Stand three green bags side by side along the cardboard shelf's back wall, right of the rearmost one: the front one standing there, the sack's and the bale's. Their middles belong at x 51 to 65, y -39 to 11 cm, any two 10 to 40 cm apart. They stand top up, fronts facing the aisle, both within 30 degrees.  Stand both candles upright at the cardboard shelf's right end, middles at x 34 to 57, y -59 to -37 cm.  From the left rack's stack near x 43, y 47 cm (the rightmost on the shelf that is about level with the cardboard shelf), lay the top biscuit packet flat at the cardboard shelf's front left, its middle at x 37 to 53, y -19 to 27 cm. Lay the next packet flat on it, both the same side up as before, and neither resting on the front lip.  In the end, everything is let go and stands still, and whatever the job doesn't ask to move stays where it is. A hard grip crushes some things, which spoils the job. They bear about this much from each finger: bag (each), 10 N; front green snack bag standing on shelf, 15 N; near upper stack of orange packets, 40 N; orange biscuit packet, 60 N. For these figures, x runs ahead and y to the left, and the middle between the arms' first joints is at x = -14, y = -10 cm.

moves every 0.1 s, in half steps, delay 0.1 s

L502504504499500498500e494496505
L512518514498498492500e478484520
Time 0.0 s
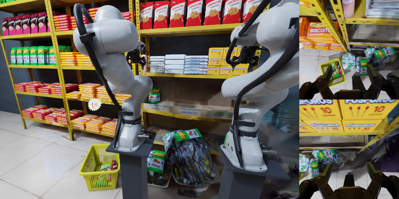C517 R657531495510588546597502475091e607487354 L478531536510587548598500479091e463487387

L525540532494496483500e454466543
L538562546490494476500e434450570
L546582553485490474500e426440595
L554602551483486475500e432440614
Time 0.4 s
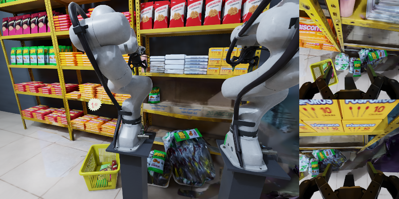C517 R657531495510588546597502475091e607487354 L484541542520588543598486484091e456481396

L561622546480482477500e441440634
L562638536477478480500e460446649
L554648524477474485500e484452657
L544652512479472493500e511460657
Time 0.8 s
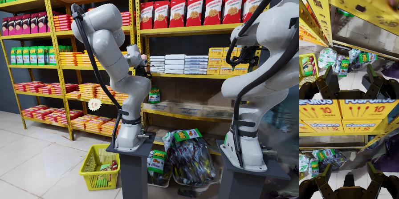C517 R657531495510588546597502475091e607487354 L498572550529591530594468506091e448468427

L527648500482470500500e537470647
L511632495487470506500e560478633
L495612494496472509500e577486611
L482588495501474511500e586494589
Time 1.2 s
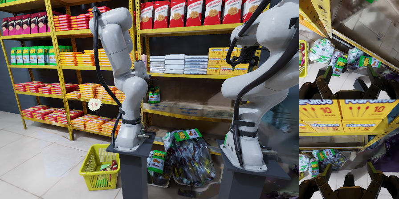C517 R657531495510588546597502475091e607487354 L501598549521594526592472528091e455463452

L474564502505478511500e588500566
L472542507508482512500e583502546
L475524508509486509500e571504530
L483512506510490506500e551504517
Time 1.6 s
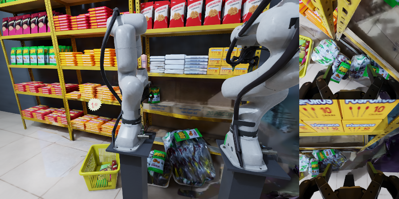C517 R657531495510588546597502475091e607487354 L495611549508594532588478542091e473463465

L489504505506494504500e527504509
L496502502e511502504
hold
hold
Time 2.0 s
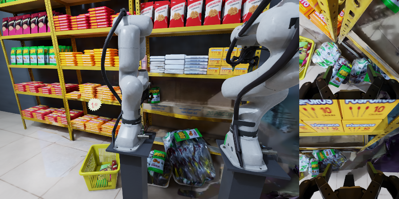C517 R657531495510588546597502475091e607487354 L494611550506593535588478543091e479463467

hold
hold
hold
L521494519496502511492
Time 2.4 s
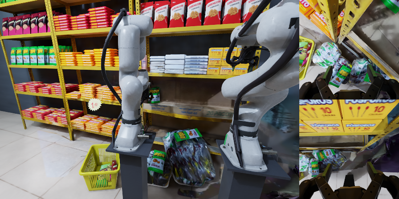C517 R657531495510588546597502475091e607487354 L493611550506593535588478543091e482463466

L542488539495504521492
L553484552495504527494e615512476
L560480544503502534492e652526451
L550486515511500535492
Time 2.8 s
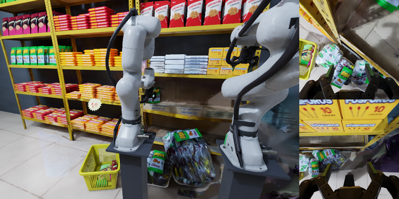C517 R657531495510588546597502475091e607487354 L501609556495594533591491541082e494465463

L543484501517500534486
L545478505519500533492
L543472505520500532486
L540474500524502530492
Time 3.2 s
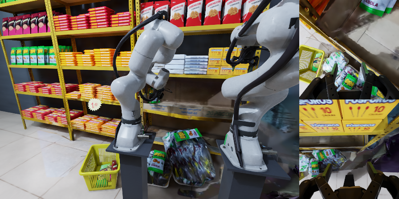C517 R657531495510588546597502475091e607487354 L513605558470584545591511540065e524479442

L538472499526502530486
L537474497525502528492
L536472500524502526494
L536474500526504525500
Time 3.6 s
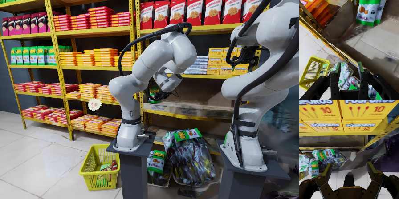C517 R657531495510588546597502475091e607487354 L520599557458569559589521540050e536495423

L533476504527504527500
L534478505529504528500
L534486519527502527500
L536494531525502528500e525606483
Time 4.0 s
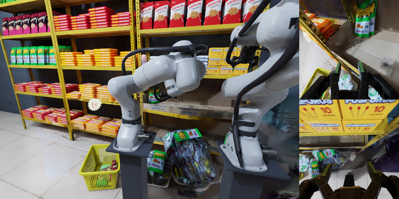C517 R657531495510588546597502475091e607487354 L528594558449547572586530542050e542516408

L531510549518498522500
L527524563513496518500
L520528564508494516500
L518530563504494512500
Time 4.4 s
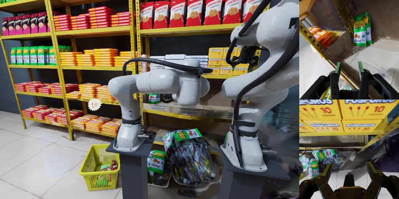C517 R657531495510588546597502475091e607487354 L534596568442529576580538546050e547534411

L515534557502494508500
L511534562499494507500
L505524542500496504500e518502558
L506528539499496503500e515492562
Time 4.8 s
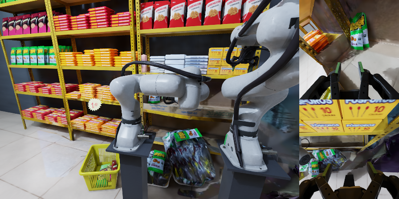C517 R657531495510588546597502475091e607487354 L537602580437525574576542550050e553543425

L504530545496494502500
L502540559496492504500
L501534547497496504500
L503524530499498503500
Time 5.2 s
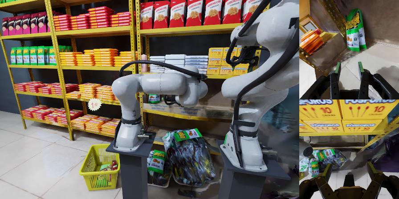C517 R657531495510588546597502475091e607487354 L537609591434526570573545552050e555543438

L504518521499496503500e502490539
L501522529e503488550
L499522534497496499500
L500514522
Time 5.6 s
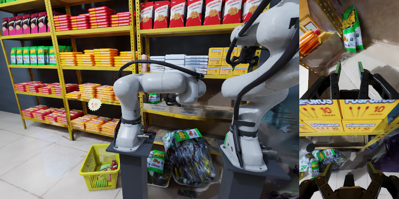C517 R657531495510588546597502475091e607487354 L538612595432526569571546553050e556543445

L502514508
L502512508499500503500
L495512513e498492528
L496514515498498501500e498486532
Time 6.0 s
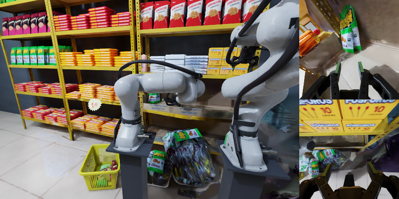C517 R657531495510588546597502475091e607487354 L538614597432526568571547553050e556543450

L500512513
L500508509
L498508501
L497504499
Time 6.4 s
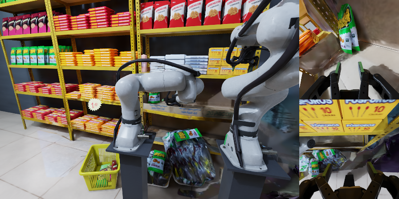C517 R657531495510588546597502475091e607487354 L539615600431526568570547553050e555542455

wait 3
L481504525501496502500
L464506549501492502500
L475506544500494500500
L478506542500494500500
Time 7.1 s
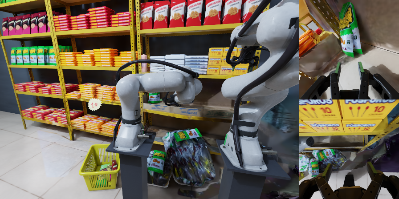C517 R657531495510588546597502475091e607487354 L533616605429525565568548556050e555544459

L477502538501494502500e488498553
L478506533e488492548
L477512538499498498500
L478508529500498500500
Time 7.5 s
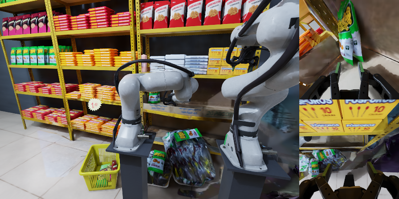C517 R657531495510588546597502475091e607487354 L528617614426525563566548558050e552545470

L470510524
L469512527
L471506519e490486525
L473502513e493482521
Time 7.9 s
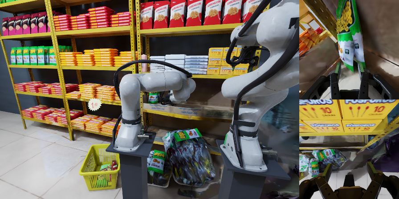C517 R657531495510588546597502475091e607487354 L522619618425524562565548559050e551546474

L474504511
L473504513
L478506513
L480506519
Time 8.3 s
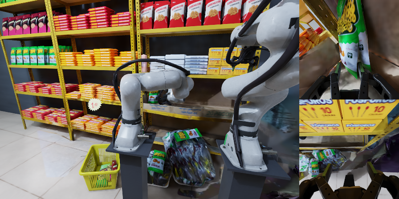C517 R657531495510588546597502475091e607487354 L517620620425524562565548559050e549544478

L483506515e491492522
L486504512e490486521
L492500497499500498493
L494494487499500498493
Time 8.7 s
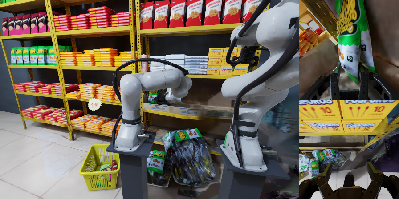C517 R657531495510588546597502475091e607487354 L513620622425524562565548559049e548543480

L495494480500500500490
L496492482503500501495
L496492487503502501493
L494494487e504486491
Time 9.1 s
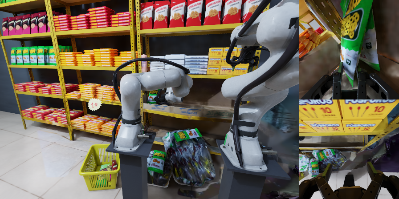C517 R657531495510588546597502475091e607487354 L512619619425523562565548560038e549541478

L495494489e502484495
L497494490501502502495
L496494488502502504495
L496498488
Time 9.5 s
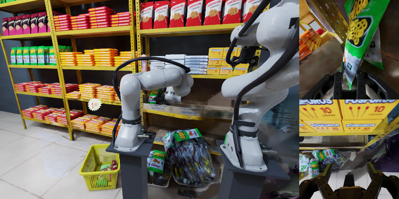C517 R657531495510588546597502475091e607487354 L511618617426522563565548559032e550540476

L498498496502500499495
L499498503501500497495
Le496488509
Le496488509
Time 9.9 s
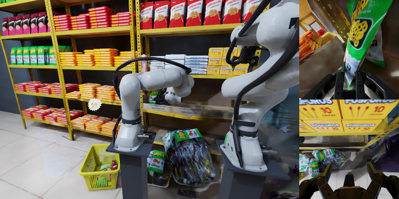C517 R657531495510588546597502475091e607487354 L511617615426521564565547560026e551540474

hold
hold
hold
hold
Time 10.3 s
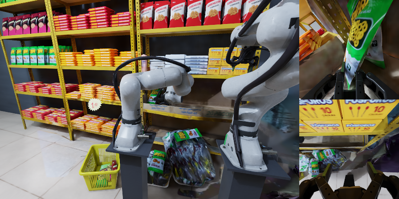C517 R657531495510588546597502475091e607487354 L511617616426521564565547560026e551538474

hold
L505488488508500494500
L510472475516500488500
L524464468520502486500
L534464470520502486500
L551478490520500486500
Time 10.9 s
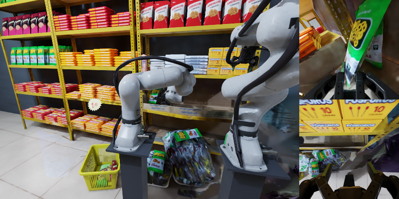C517 R657531495510588546597502475091e607487354 L515613612428520567569534564026e552537469

L561488506518500487500
L554494509514500493500
L553496507513500494500
L561494506515500490500
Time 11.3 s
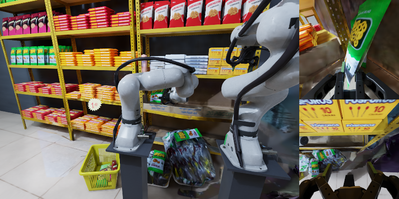C517 R657531495510588546597502475091e607487354 L527611612431518570572519567026e553539466

L559490506513500491500
L556492501512498492500e499502507
L559496498513498491500e497502508
L550496497510500493500
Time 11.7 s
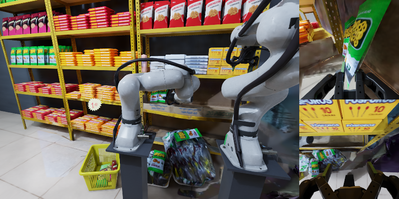C517 R657531495510588546597502475091e607487354 L539610613432517571573509568026e553541466

L548496494509500496500
L555498493512500492500
L549496491509498496500
L531504496505498497500
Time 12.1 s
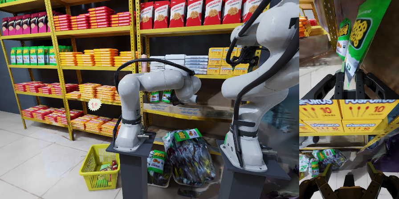C517 R657531495510588546597502475091e607487354 L550610612433515573574500568026e553543467

L522512505504498496500e495504521
L522518509e492506529
L513520509
L504522512
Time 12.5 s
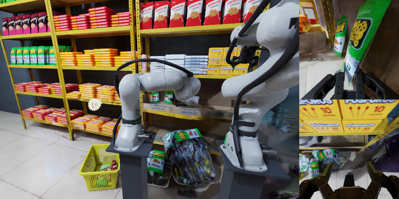C517 R657531495510588546597502475091e607487354 L555614613433515572573497568026e552546471

L505524511
L506514504502500499508
L504512503499502498508e495490516
L502508499499502498514e496482515
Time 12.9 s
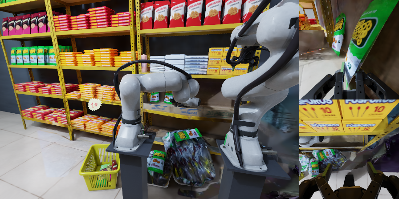C517 R657531495510588546597502475091e607487354 L555617615433514573573497568031e551549474

L500492500502500499508
L514492502500504500507
L523498502500508500500
L530494507500512500500
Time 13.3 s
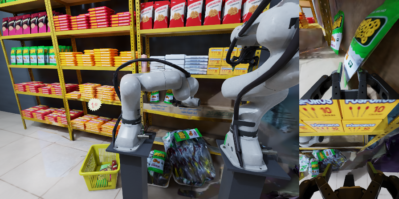C517 R657531495510588546597502475091e607487354 L557617615435515574575497566042e550547475

L528492511502512499500
L529494510500512500500
L530496507500512500500e498486505
L531496509502514499500e497484508
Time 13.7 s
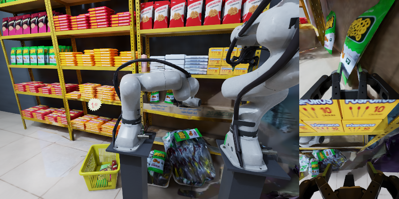C517 R657531495510588546597502475091e607487354 L562617617441514579580497560043e550547475

L529496510502514499500
L527492496500508500500
L526490476
L527484464
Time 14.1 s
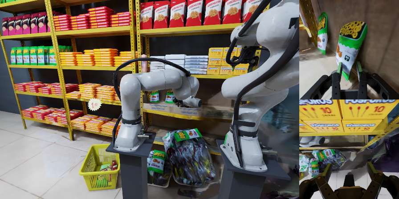C517 R657531495510588546597502475091e607487354 L568616617447514584584497554043e551545474

L522482463
L516480461497498499500
L513480458
L510480462496500497500
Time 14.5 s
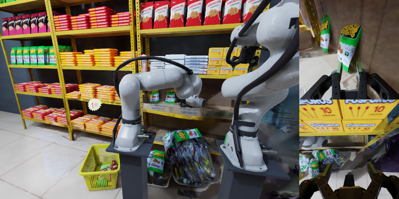C517 R657531495510588546597502475091e607487354 L573613610447515583584497554043e552542469

L505490478e503472487
L501492484
L502490486
L505488479
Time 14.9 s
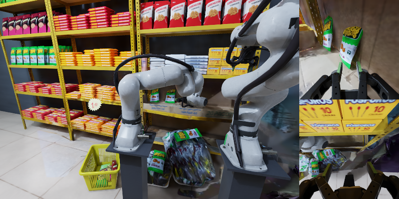C517 R657531495510588546597502475091e607487354 L574611605447516583584497554043e553537465

L505488479
L504490485499500498500
L503490487
L505490487
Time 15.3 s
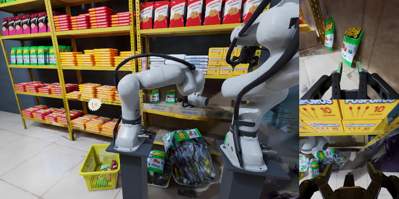C517 R657531495510588546597502475091e607487354 L575610601447517583584496554043e554535463

L505494487
L503496492
L500496496
L499496498
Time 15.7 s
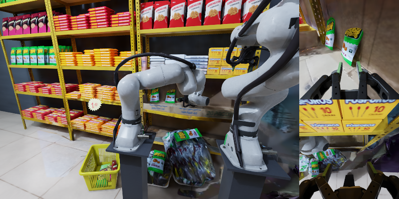C517 R657531495510588546597502475091e607487354 L576609600447517583584497554043e554534462

L501496497
L502496499
L502496499
hold
hold
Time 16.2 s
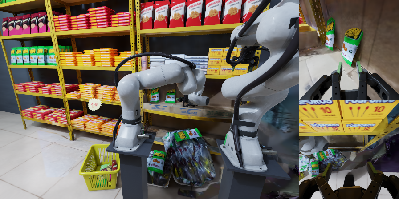C517 R657531495510588546597502475091e607487354 L576609600447517583584496554043e554533461

hold
hold
L501492470
L499486440
L498478420
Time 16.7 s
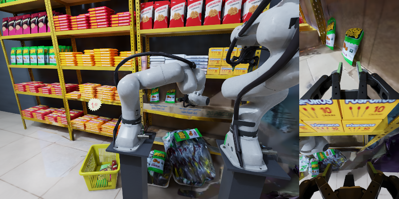C517 R657531495510588546597502475091e607487354 L576608597447518583584496554043e554531460

L496478424
L493482436
L493482436
L495480431
